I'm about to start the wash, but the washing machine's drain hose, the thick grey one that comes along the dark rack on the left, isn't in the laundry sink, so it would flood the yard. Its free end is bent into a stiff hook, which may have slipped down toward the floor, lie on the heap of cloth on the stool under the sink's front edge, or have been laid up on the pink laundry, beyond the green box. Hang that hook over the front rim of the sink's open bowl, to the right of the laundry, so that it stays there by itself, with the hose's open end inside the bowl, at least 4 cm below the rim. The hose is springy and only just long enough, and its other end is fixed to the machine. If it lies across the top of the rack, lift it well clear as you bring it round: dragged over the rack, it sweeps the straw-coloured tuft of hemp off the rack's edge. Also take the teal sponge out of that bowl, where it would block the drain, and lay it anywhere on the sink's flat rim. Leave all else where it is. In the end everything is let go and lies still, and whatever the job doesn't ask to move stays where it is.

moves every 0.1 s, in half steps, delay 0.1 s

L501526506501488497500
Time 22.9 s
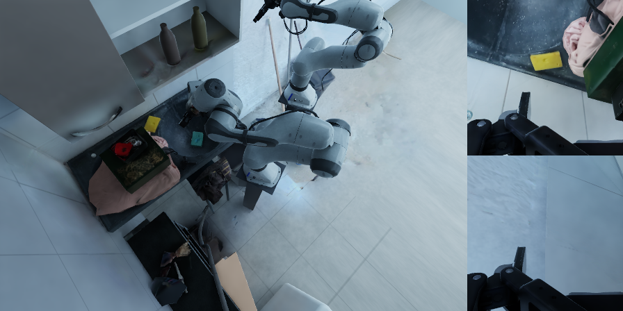C567 R533725558455585525452501412087e658687470 L448726395455586524455501411088e588687339

L502552514502476495500
L500596526502460490500
L499618533505450487500
L500630535505446487500
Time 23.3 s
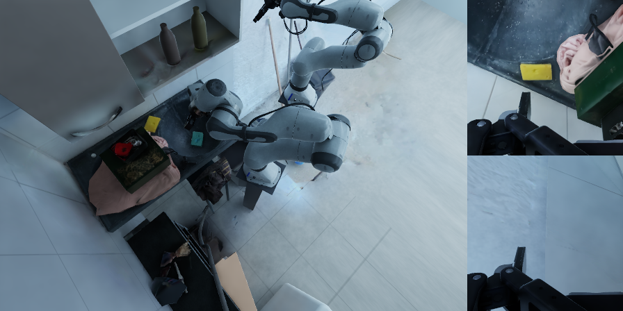C567 R533725558455585525452501412087e658687470 L449744399457589515481507402088e586683345

L501626537505446487500
L501624537503446488500
L499622538503446488500
L494622542505448487500
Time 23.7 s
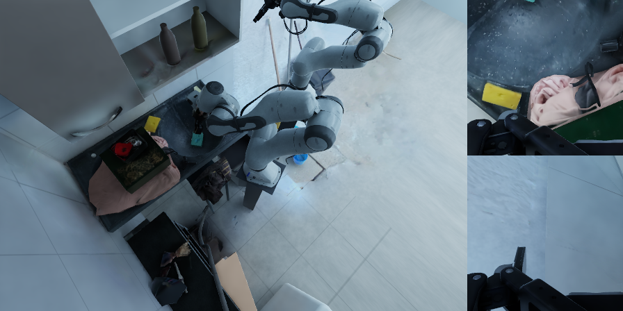C567 R533725558455585525452501412087e658687470 L449770407463593502522510403088e574672361

L492620543505448487500
L487618549505448487500
L483616556503450488500
L475612559503452488500
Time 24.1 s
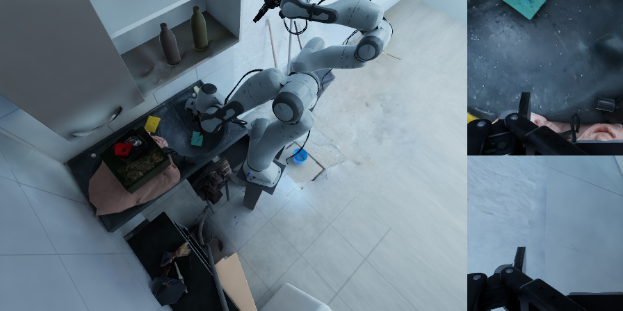C567 R533725558455585525452501412087e658687470 L448795416474596494558510419088e546662376

L472612565506452489500
L466610572506452489500
L462618582508446488500e208576405
L453634597508436488500e212614430
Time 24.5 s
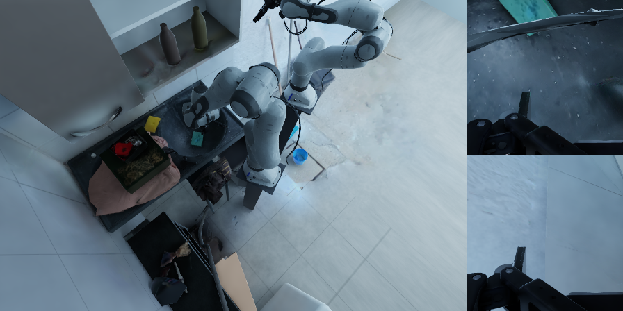C567 R533725558455585525452501412087e658687470 L446810424484598491574506434088e515664380

L438654597505430487500e234644476
L445676579503430486500e280658522
L456678563501438487500e339654555
L471640534500458491500
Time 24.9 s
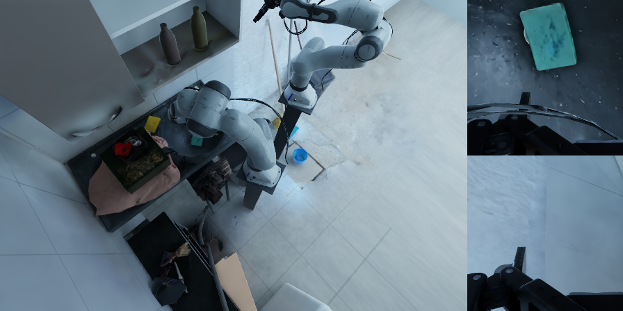C567 R533725558455585525452501412087e658687470 L439837440498600491595499470088e476683374

L476586515502468495500
L487552501503478497500
L496548506503486497500e495526544
L498520505502494499500e508502544
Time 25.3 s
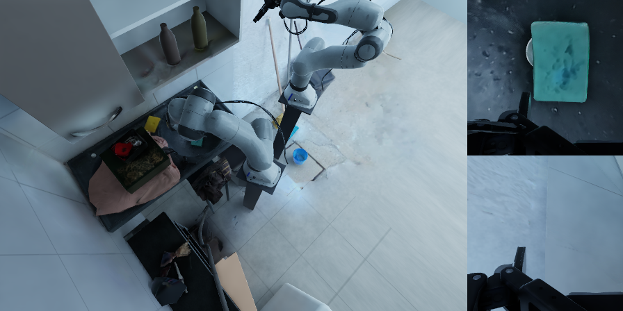C567 R533725558455585525452501412087e658687470 L436857442506600494600494493088e464700382

L496498506
L502494504
L499502492
hold
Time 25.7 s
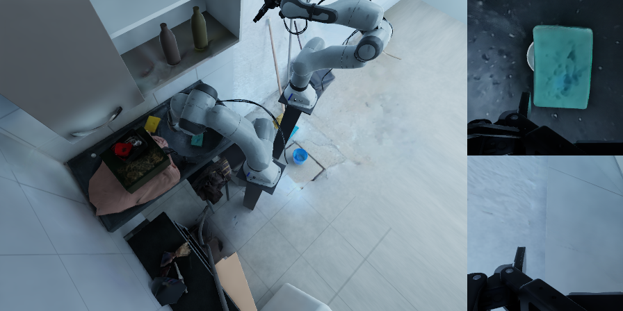C567 R533725558455585525452501412087e658687470 L435857443505600493600495493088e465700386

hold
hold
hold
hold
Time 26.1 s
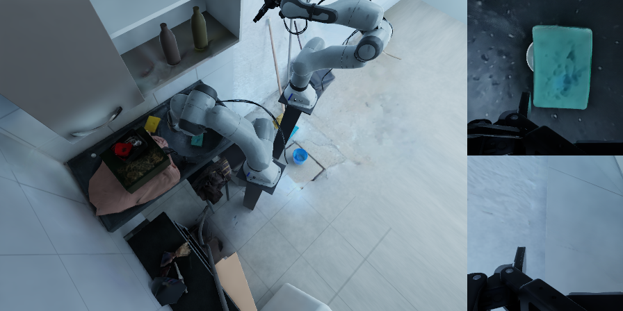C567 R533725558455585525452501412087e658687470 L435857443505600493600494493088e464701386

L496536500505500502500
L492570501511502504500
L492588501513502505500e485560550
L493578503509502505500e496552561
L490554507
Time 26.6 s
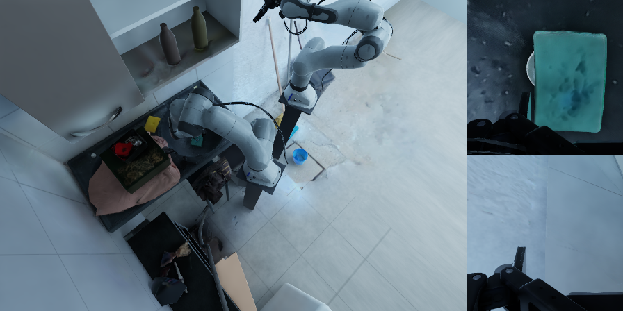C567 R533725558455585525452501412087e658687470 L434872442503600501600497491088e461711390

L497550508
L495542498
L495528498e507518532
L497506503e514500531
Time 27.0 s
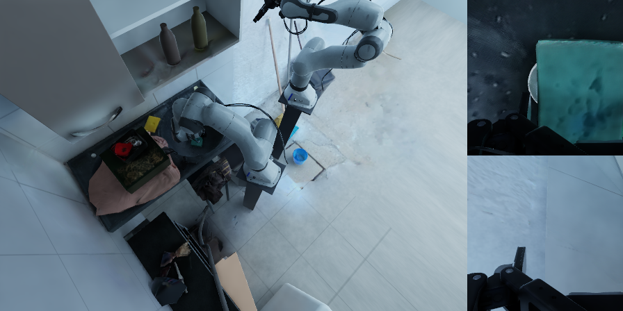C567 R533725558455585525452501412087e658687470 L434880443502600501600498491088e461717397

L501498506
L501496502
L494496492
L498498496
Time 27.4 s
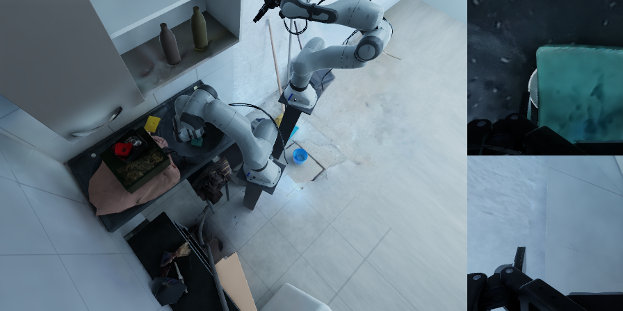C567 R533725558455585525452501412087e658687470 L434880443502600500600498491088e462717401

L502498504
hold
L497498497
L498500496
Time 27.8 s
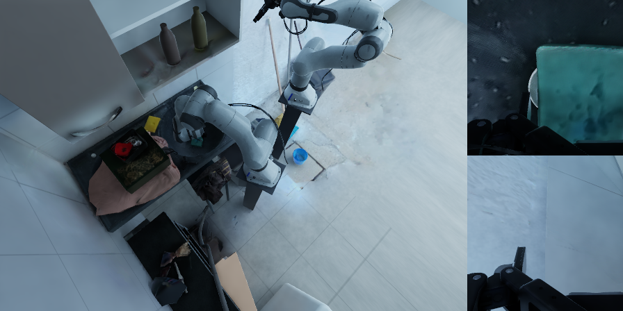C567 R533725558455585525452501412087e658687470 L434880443502600500600498491088e462717400

hold
hold
hold
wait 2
L498500501500500500460
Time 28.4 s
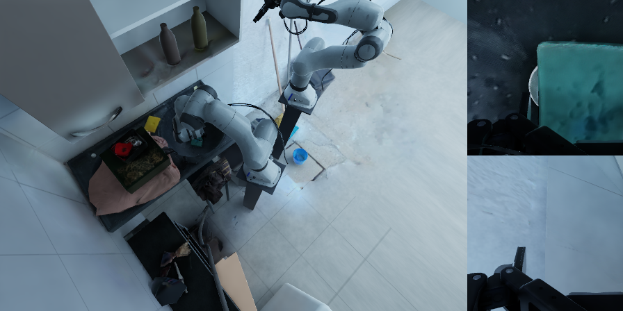C567 R533725558455585525452501412087e658687470 L434880443502600500600498491088e462717400

L500500500500500500460
L500500500500500500460
L500500500499500498460
L500500500499500498460
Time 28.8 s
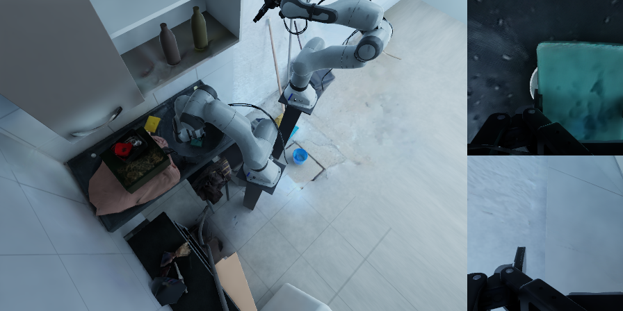C567 R533725558455585525452501412087e658687470 L434880443502600500600498491066e462717400

L500500500500500500460
L500500500500500500460
L500502500500500500460
hold
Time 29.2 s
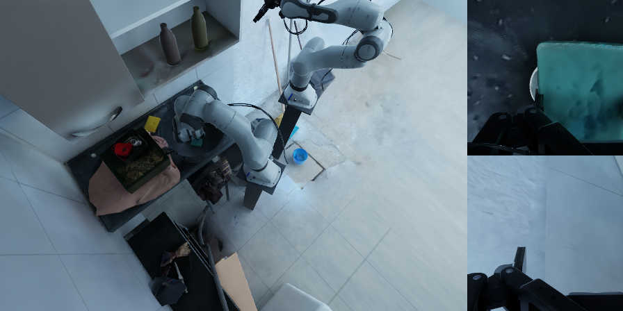C567 R533725558455585525452501412087e658687470 L434880443502600500600498491066e462716400

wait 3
L506474499
L510450498
L520404496
L525380491498500501490e557384495
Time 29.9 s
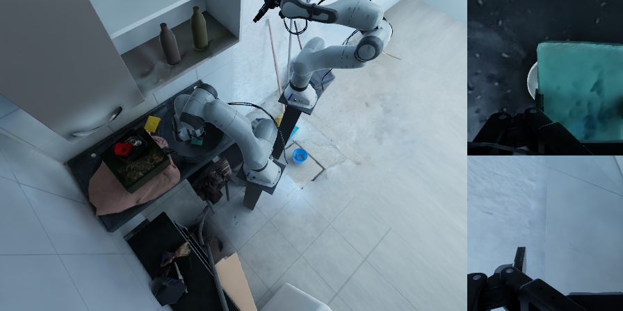C567 R533725558455585525452501412087e658687470 L435871443502600500600498491066e466708399

L540374491e573378497
L551380491496500502490
L562390492
L562392488
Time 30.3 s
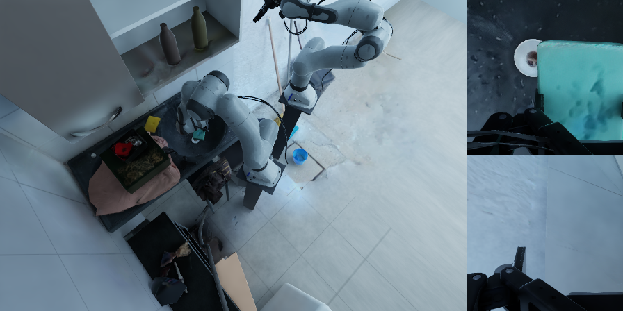C567 R533725558455585525452501412087e658687470 L444847443501600498600499491066e480687395

L571394488
L571394488497500499490
L571394488e624420463
L572394490e642428466
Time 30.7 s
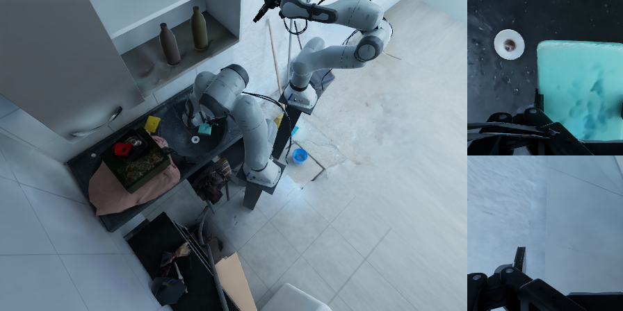C567 R533725558455585525452501412087e658687470 L456828441501600498600499491066e496672388

L583410490500500500490
L588426486
L599462483498500501490
L609486481
